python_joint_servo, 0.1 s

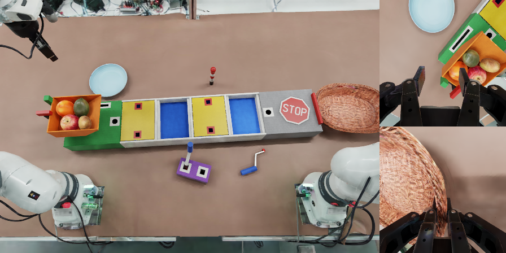R joints -28 31 -29 -116 38 112 -73, 338 -882 55, 5 49 -87, -10 -86 -49, 12. L joints -29 -24 21 -125 9 104 39, 436 512 390, 0 0 -100, -76 -65 0, 50. Camera -80 9 1036, 34 2 -94, -1 -100 -2
right.servo_j([-0.496, 0.539, -0.511, -2.021, 0.660, 1.956, -1.280])
right.gripper.move(0.012)
left.servo_j([-0.499, -0.423, 0.367, -2.190, 0.149, 1.809, 0.684])
left.gripper.move(0.050)

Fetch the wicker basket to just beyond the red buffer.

right.servo_j([-0.503, 0.547, -0.504, -2.023, 0.662, 1.956, -1.300])
right.gripper.move(0.000)
